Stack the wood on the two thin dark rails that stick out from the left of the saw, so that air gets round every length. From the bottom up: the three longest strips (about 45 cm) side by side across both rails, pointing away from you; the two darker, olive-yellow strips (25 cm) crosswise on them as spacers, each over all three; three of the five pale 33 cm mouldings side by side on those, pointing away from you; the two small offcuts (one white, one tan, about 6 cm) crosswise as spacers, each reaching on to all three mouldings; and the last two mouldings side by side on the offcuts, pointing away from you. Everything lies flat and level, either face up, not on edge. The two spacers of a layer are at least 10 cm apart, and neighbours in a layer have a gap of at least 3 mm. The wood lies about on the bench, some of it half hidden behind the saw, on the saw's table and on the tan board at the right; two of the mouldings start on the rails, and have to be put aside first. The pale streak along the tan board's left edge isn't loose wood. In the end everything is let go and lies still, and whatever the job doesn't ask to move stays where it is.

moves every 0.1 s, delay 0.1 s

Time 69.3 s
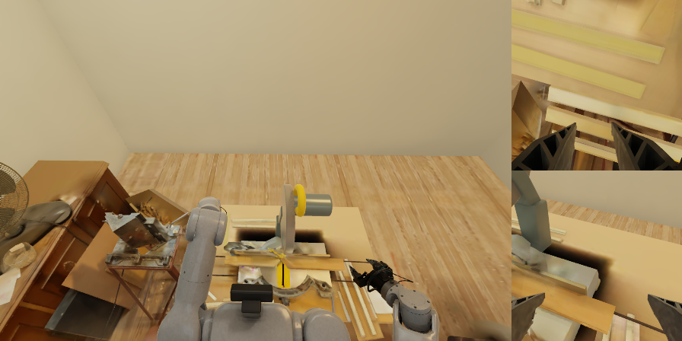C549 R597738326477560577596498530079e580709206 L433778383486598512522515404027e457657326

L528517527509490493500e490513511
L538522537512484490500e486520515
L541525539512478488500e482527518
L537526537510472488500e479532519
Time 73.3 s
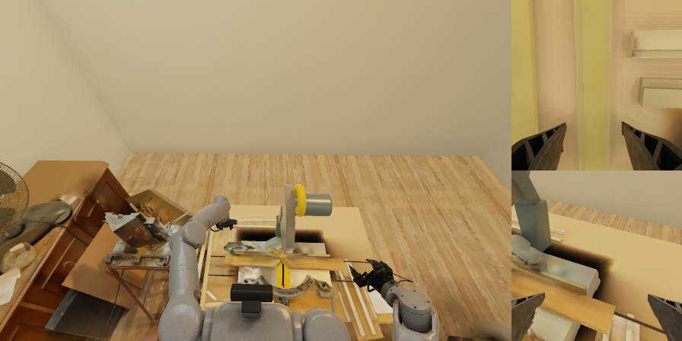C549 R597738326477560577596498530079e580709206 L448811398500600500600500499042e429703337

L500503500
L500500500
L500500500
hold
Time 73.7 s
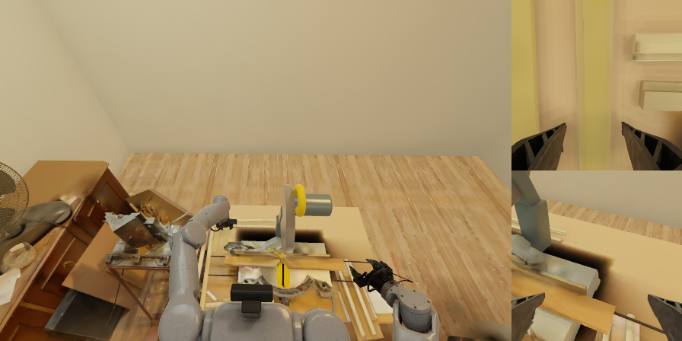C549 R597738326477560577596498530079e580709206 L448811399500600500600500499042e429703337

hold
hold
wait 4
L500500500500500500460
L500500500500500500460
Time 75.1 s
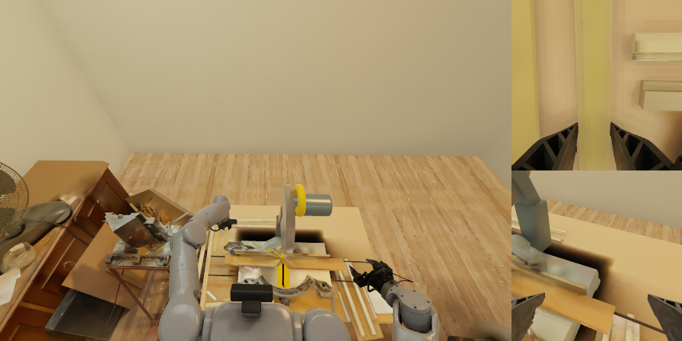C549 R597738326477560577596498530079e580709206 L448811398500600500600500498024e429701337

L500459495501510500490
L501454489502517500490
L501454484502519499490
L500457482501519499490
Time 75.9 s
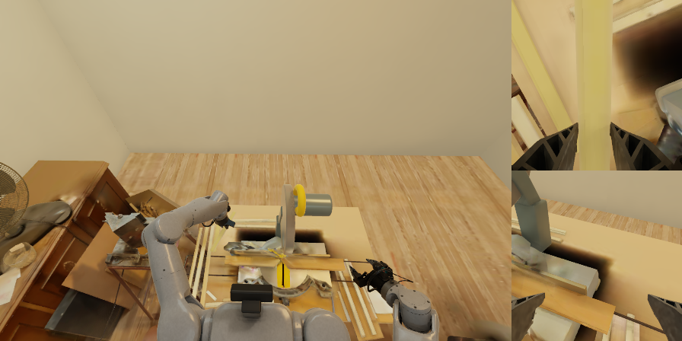C549 R597738326477560577596498530079e580709206 L449781386500600502589501454023e415673330

L499468476501519500490
L500469476502519499490e492466479
L500470476502520499490e497462477
L495470476502520502490
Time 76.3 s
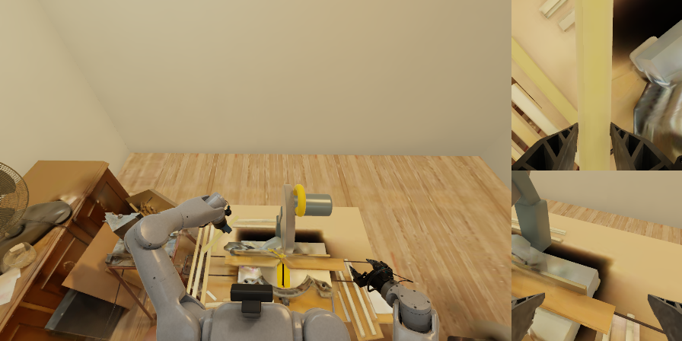C549 R597738326477560577596498530079e580709206 L449770376502600504572501431023e409662322

L497472475502519501490
L498474474502519499490
L499475474502519499490e501467470
L498475473503519500490e506465468
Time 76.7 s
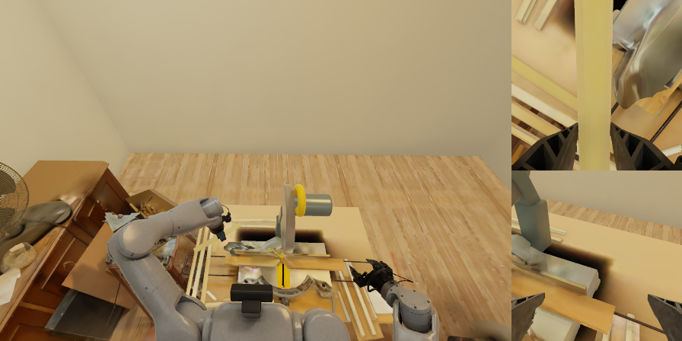C549 R597738326477560577596498530079e580709206 L448759365502600505549503413023e406652312

L494474474504519502490
L496475473502519501490
L497476473502519500490
L498477473503519500490
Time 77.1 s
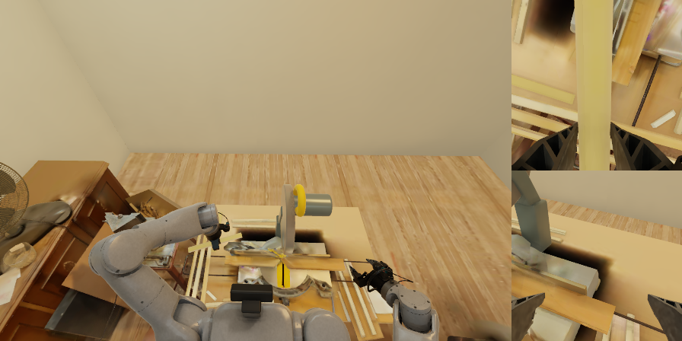C549 R597738326477560577596498530079e580709206 L447750354502600507523507403024e406642300

L499486484502511500490e497490477
L501494496501503500490e502494491
hold
hold
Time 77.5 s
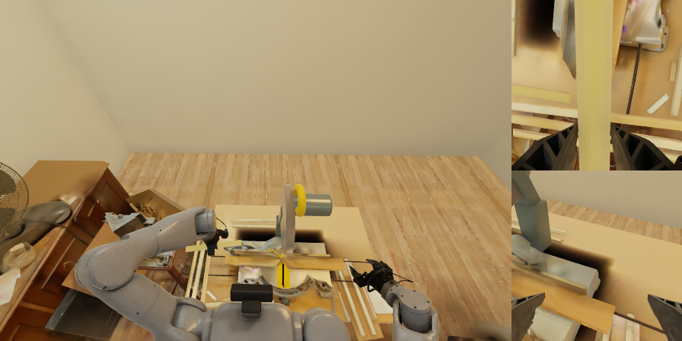C549 R597738326477560577596498530079e580709206 L447745348503600509510509401024e405639292

L497507500e501501502
L489528500499502501490e507502512
L476554495497505503490e516504526
L466572486496506505490e523508536
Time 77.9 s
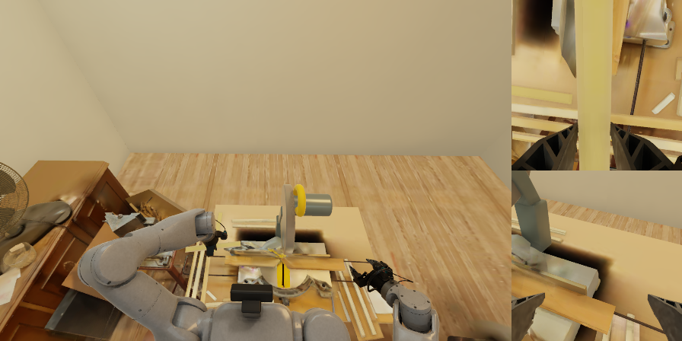C549 R597738326477560577596498530079e580709206 L444753349503600509507509401024e407639295

L460577474495506504490e526512540
L459572463493505503490e527516540
L461559459493503502490e526519537
L468543463495503501490e522518529
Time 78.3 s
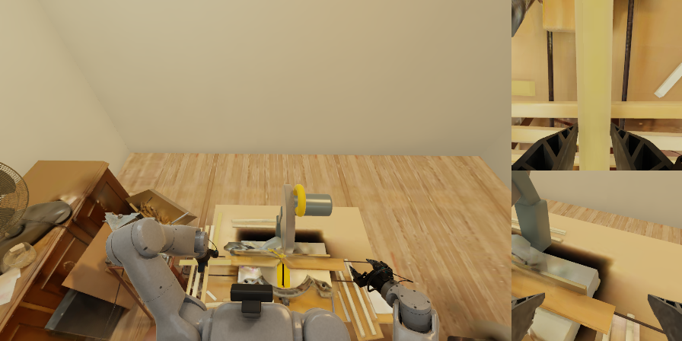C549 R597738326477560577596498530079e580709206 L430781339500600504498504400024e416644310

L479525474496502501490e514512518
L490510487e505506508
L498503497
hold
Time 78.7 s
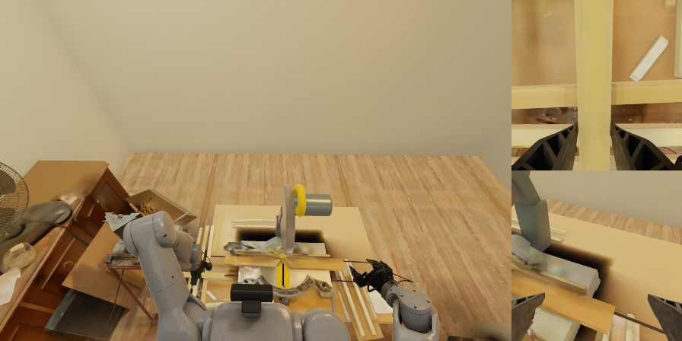C549 R597738326477560577596498530079e580709206 L424790331500600500496500400024e420648317

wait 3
L500501501
L500503501
L501504500
L501504500
L501504500
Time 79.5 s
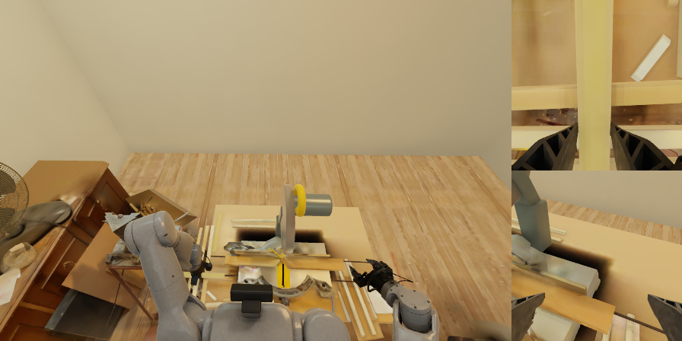C549 R597738326477560577596498530079e580709206 L424791331500600500496500400024e420649318

L500504500
L500504500
L500504500
L500504500
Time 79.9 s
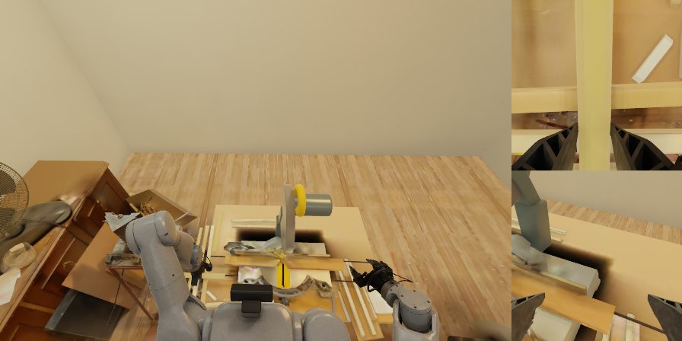C549 R597738326477560577596498530079e580709206 L424793331500600500496500400024e420651319

L500504500
L500504500
L501502500
hold
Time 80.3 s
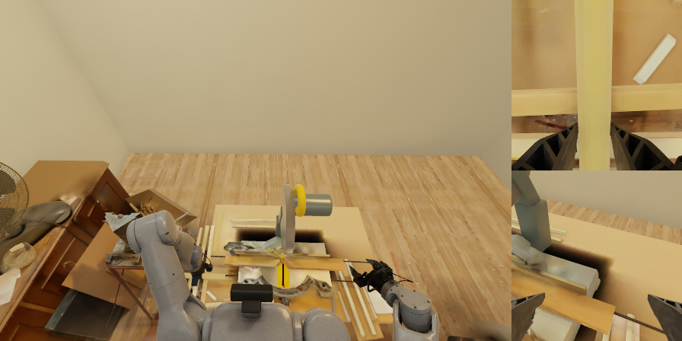C549 R597738326477560577596498530079e580709206 L424794331500600500496500400024e420652320

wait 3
L500500500500499500514
L500500500500499500514
L500500500500500500511
hold
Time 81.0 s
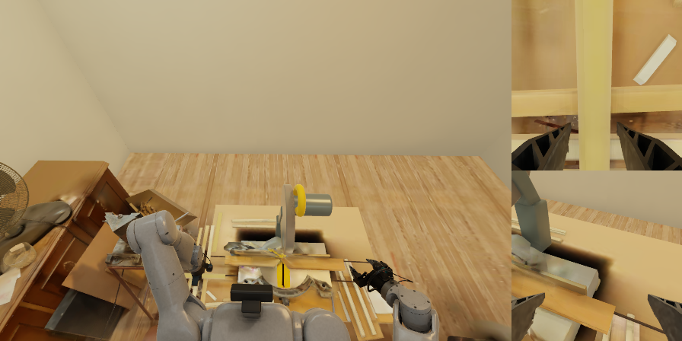C549 R597738326477560577596498530079e580709206 L424794331500600500497500400035e420652320

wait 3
L500490501
L501480502
L506474515499493500500
L512473527498487500500
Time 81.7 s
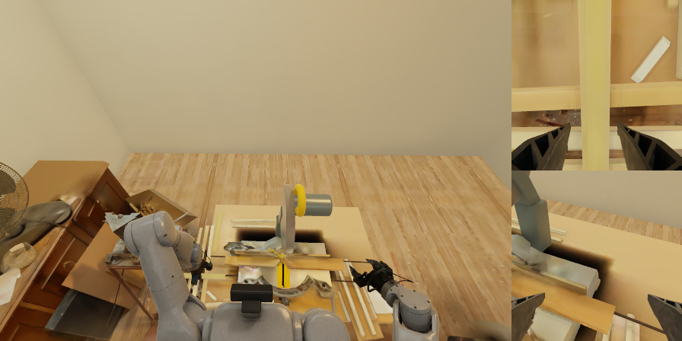C549 R597738326477560577596498530079e580709206 L424789331500600498499498400036e421648317

L515473538499487501500
L514473538498487502500
L513473538498487503500
L513474538498487503500
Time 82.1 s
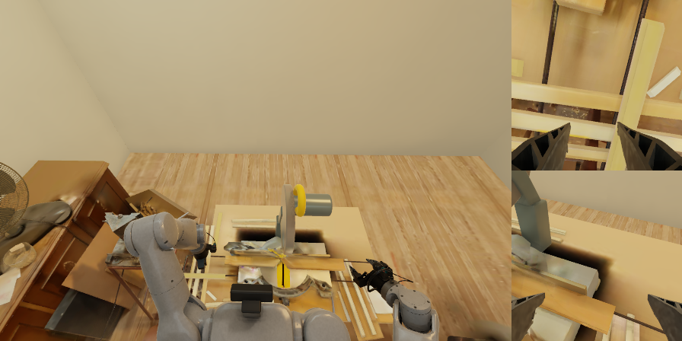C549 R597738326477560577596498530079e580709206 L429779344499600493519494402036e424644315

L508484524499493501500
L503495509
hold
hold
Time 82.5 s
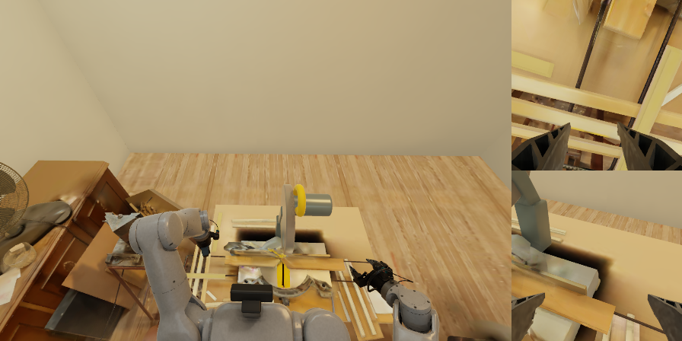C549 R597738326477560577596498530079e580709206 L431773352498600492528493404036e427644315

hold
L500502503500499500500e501502502
L501504514502496500500e502505506
L502507528505491501500e502510511
L503510541508487501500e503516515
L504514549509483500500e504521519
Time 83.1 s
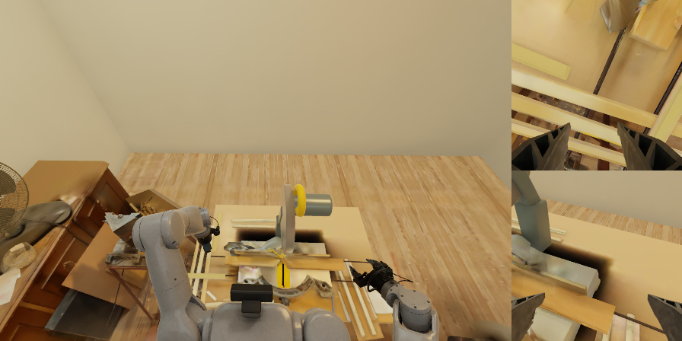C549 R597738326477560577596498530079e580709206 L431775360498600496537497407036e428647319

L504516555509480500500e504527522
L503519557509478501500e505532523
L503521556508476500500e505536523
L503523552507475499500e505540522
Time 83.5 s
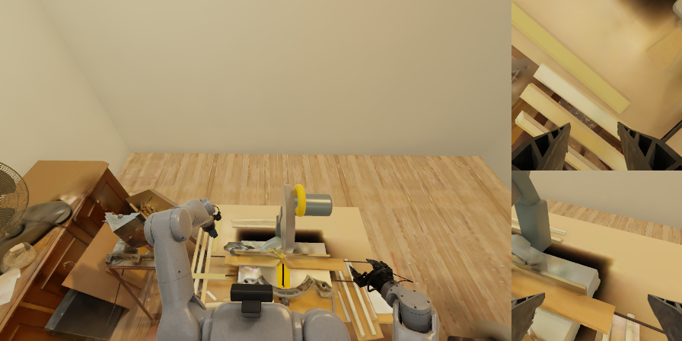C549 R597738326477560577596498530079e580709206 L432782382496600508564509424036e429658327

L502525547506474498500e505542520
L503527539504474497500e505544518
L503528532502475497500e505545515
L504528524500477496500e505544511
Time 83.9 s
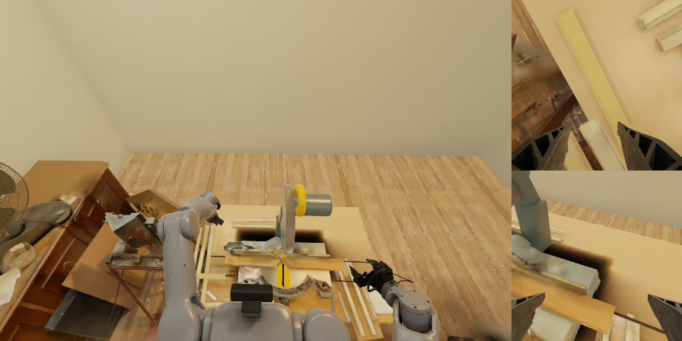C549 R597738326477560577596498530079e580709206 L432791400495599514589511455036e430674334

L505527517499479496500e504542508
L504525511498481496500e503538505
L506522506498484495500e503533503
L504518504498488496500e502527501
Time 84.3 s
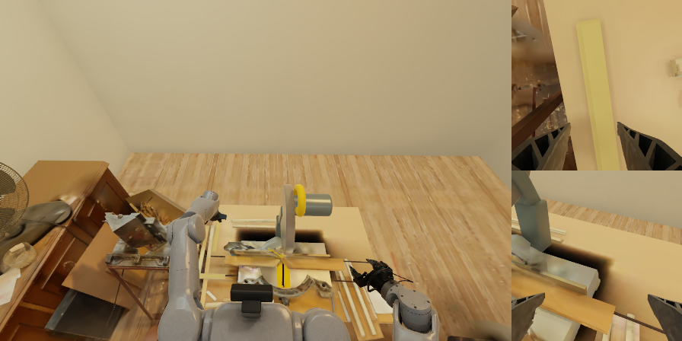C549 R597738326477560577596498530079e580709206 L434801407498599511599504484036e432690338

L503513502498491497500e502521500
L502508501499495498500e501512500
L501503500e501505500
hold
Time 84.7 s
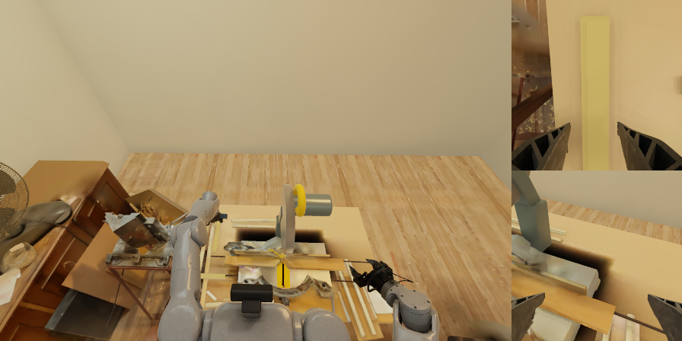C549 R597738326477560577596498530079e580709206 L435806407501600509600500494036e432697338

hold
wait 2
L500501500500500500507
L500503500500500500507
L500504500
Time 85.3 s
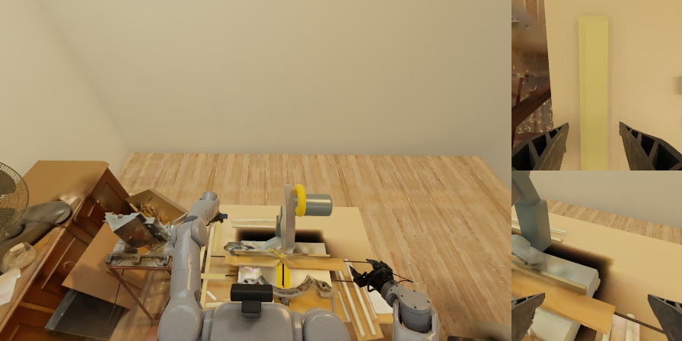C549 R597738326477560577596498530079e580709206 L435806407501600509600500494040e432697338

L500505500
L500505500
L500505500
L500504499
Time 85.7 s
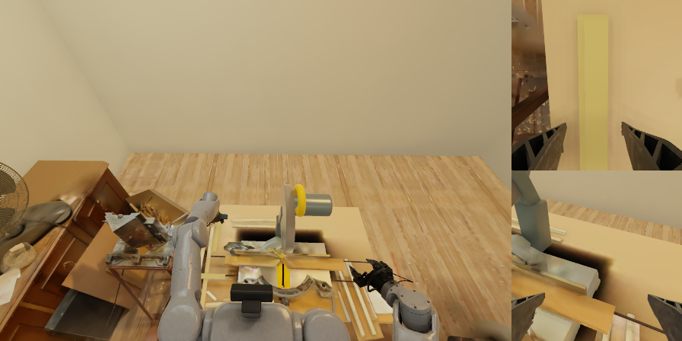C549 R597738326477560577596498530079e580709206 L435808407501600509600500495042e433699338

L499504499
L499505500e496506499
L499505500e496508499
L500505500
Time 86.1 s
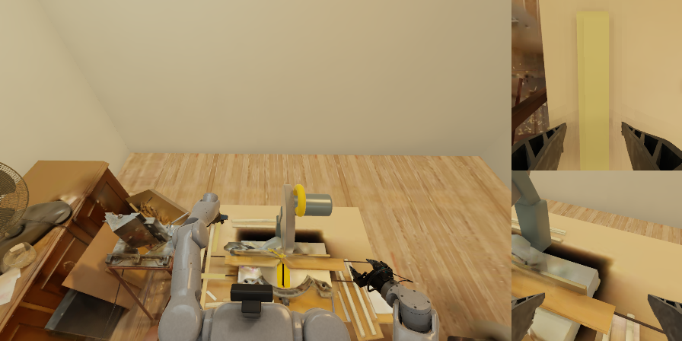C549 R597738326477560577596498530079e580709206 L435809407501600509600500494042e432701338

L499504500
L500504500
L501503500
L501503500
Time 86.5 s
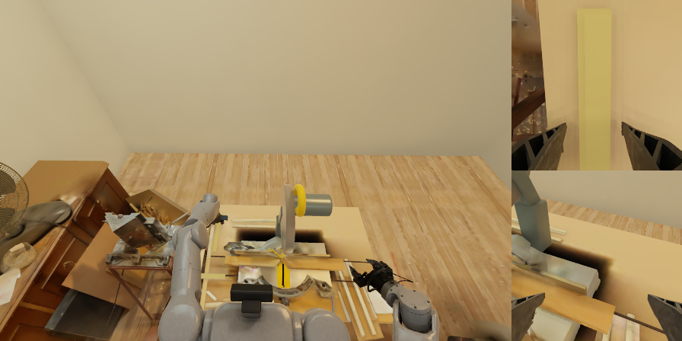C549 R597738326477560577596498530079e580709206 L435811407501600509600500495042e432703337

L500503500
L500503499
L500503499
L500500500
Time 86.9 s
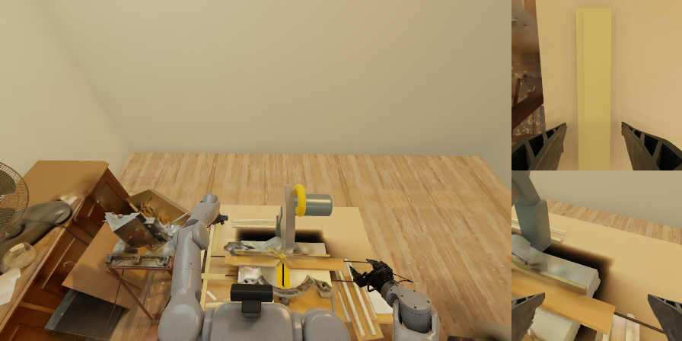C549 R597738326477560577596498530079e580709206 L435811408501600509600500495042e432704337

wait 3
L500500500500500500460
L500500500500500500460
L500500500500500500473
L500500500500500500477
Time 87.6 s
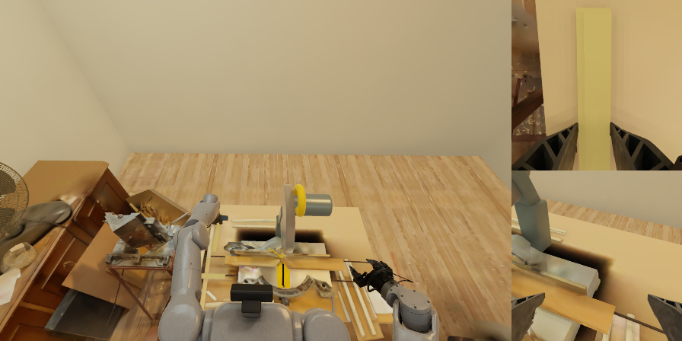C549 R597738326477560577596498530079e580709206 L435811408501600509600500495024e432703337

L500500500500500500477
L500500500500500500477
L505489500
L509479499
L518465496500502500490
L524458491499505500490
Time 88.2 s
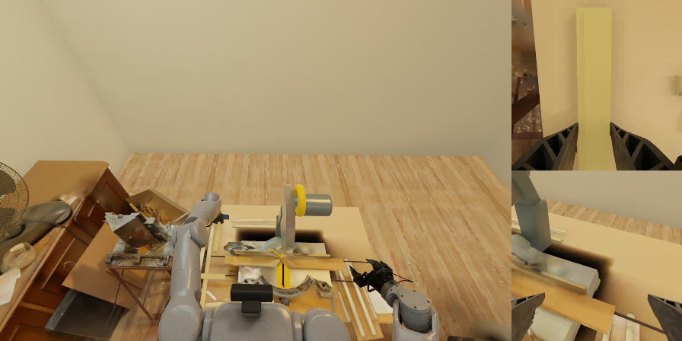C549 R597738326477560577596498530079e580709206 L438806406500600508600500494023e432697338

L523458485499511499490
L518462481499516500490
L510468478499518500490
L507470479500518499490
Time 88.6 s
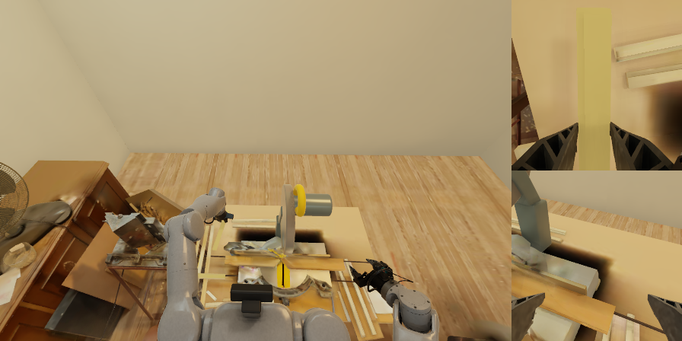C549 R597738326477560577596498530079e580709206 L446791400501600506597500476023e431680336

L503474479501517498490
L503476480502517498490
L500479480502517498490
L499480480502517498490
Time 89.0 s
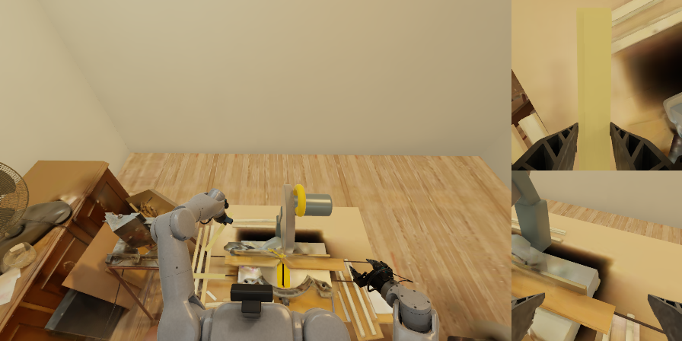C549 R597738326477560577596498530079e580709206 L448781391504600506587499451023e427667331

L496482480503516498490e491473484
L495483480504516498490e491474483
L494489488502509500490
L497496496
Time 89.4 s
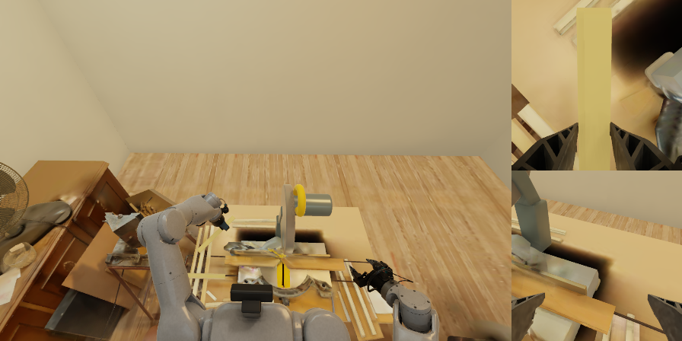C549 R597738326477560577596498530079e580709206 L447775384508599509574500432023e423658325

hold
hold
L498501501501502501490e501500500
L494505503503506501490e503501501
L491511504504512502490e505502502
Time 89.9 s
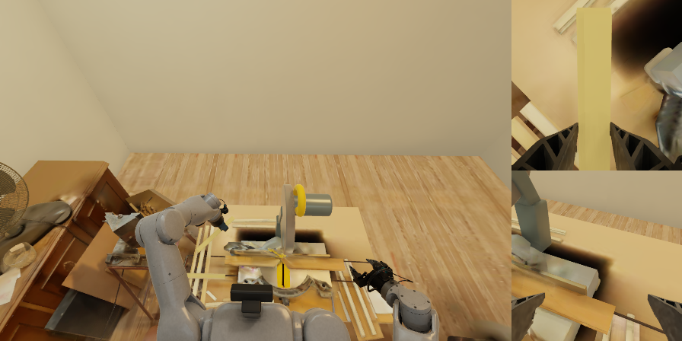C549 R597738326477560577596498530079e580709206 L446775384508599510571502430023e423657325

L487516502504518503490e507503504
L487519498504522503490e509504505
L486520492502526503490e510504505
L486521484499528503490e510504505
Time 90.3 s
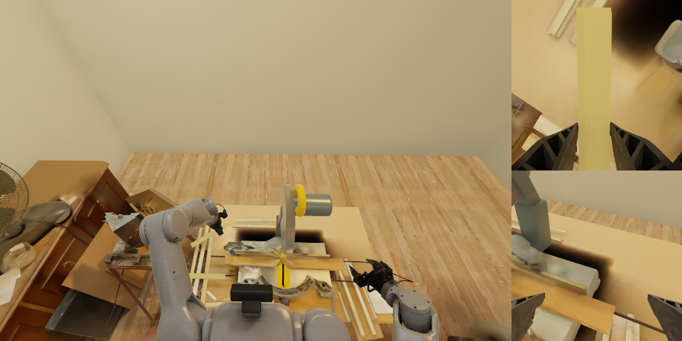C549 R597738326477560577596498530079e580709206 L442781384508599515548509413023e425658326

L485520477496528503490e510504505
L484518472494526503490e509504504
L484514472493522502490e508503503
L487510475493517502490e507502503
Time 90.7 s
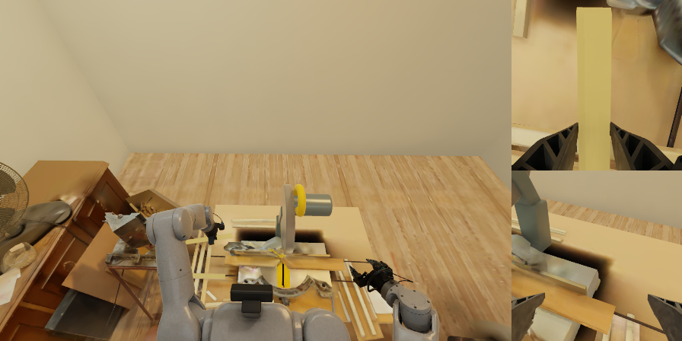C549 R597738326477560577596498530079e580709206 L437788375510599506510505401023e429659328

L491506484496511501490e504502502
L496503493498504500490e502501501
L498501498
hold
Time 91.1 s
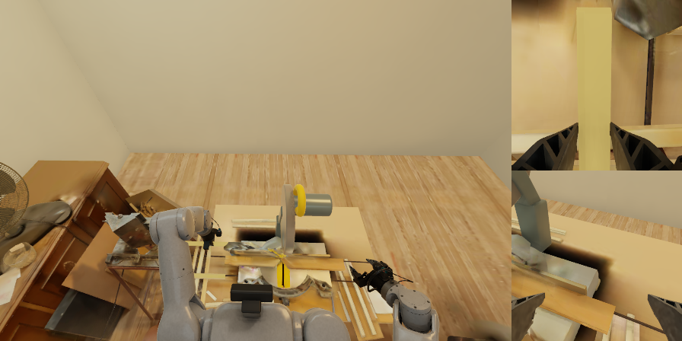C549 R597738326477560577596498530079e580709206 L434790370509600499496500400023e430660328

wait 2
L500502500
L500504500
L500504500
L500504501
L500504501
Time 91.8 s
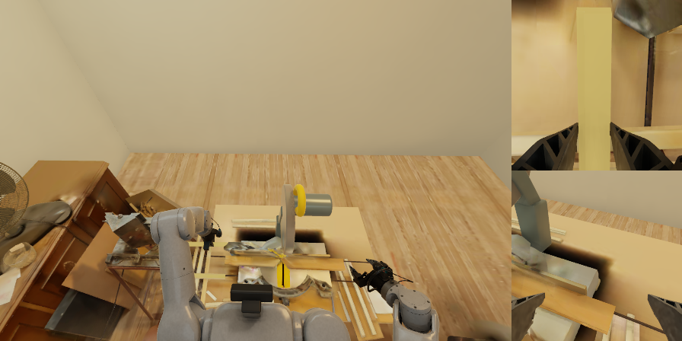C549 R597738326477560577596498530079e580709206 L434791369509600499497499400023e430661329

L501504501
L501504501
L501504501
L501504500
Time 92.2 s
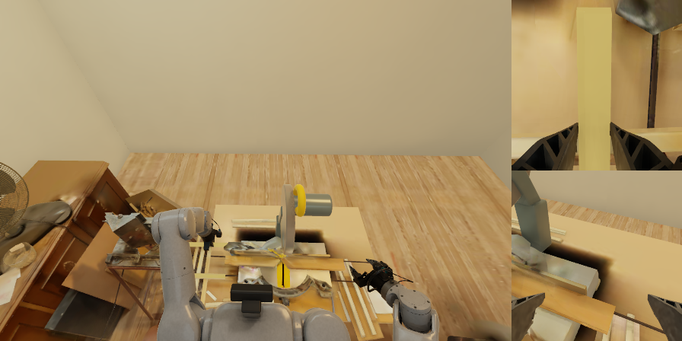C549 R597738326477560577596498530079e580709206 L434793370509600499497499400023e430662330

L502504500
L502504501
L501503501
hold
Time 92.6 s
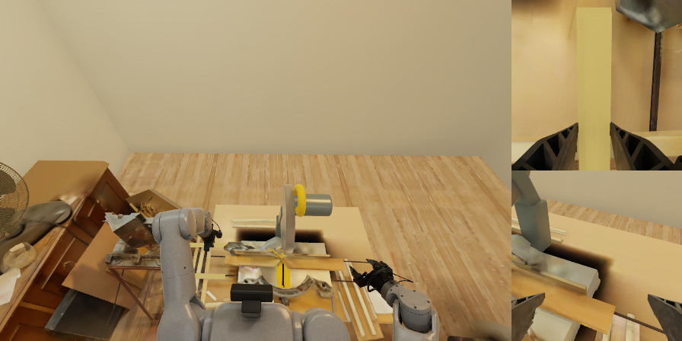C549 R597738326477560577596498530079e580709206 L434794369509600499497499400023e430663330

hold
hold
L501500501501500500514
L501500500501500500514
L501500499500500500512
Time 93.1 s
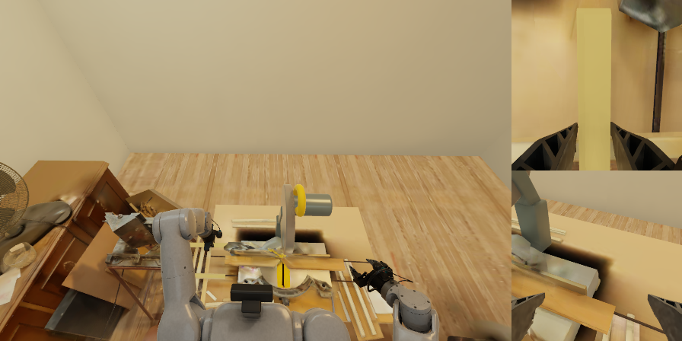C549 R597738326477560577596498530079e580709206 L434794370509600500497500400030e430663330

hold
hold
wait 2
L502482510499500498500
L505464521498499495500
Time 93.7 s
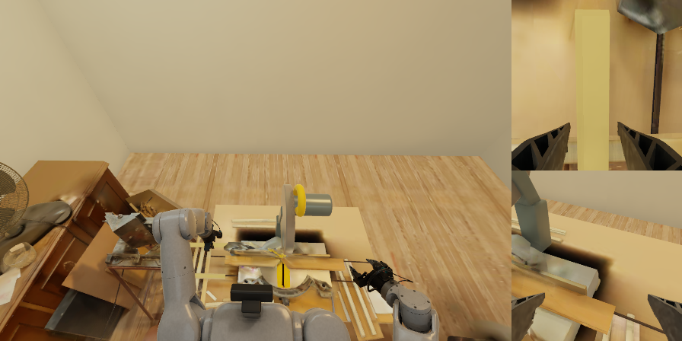C549 R597738326477560577596498530079e580709206 L434793369509600498497499400036e430663330

L504473521501498496500
L501491509
hold
hold
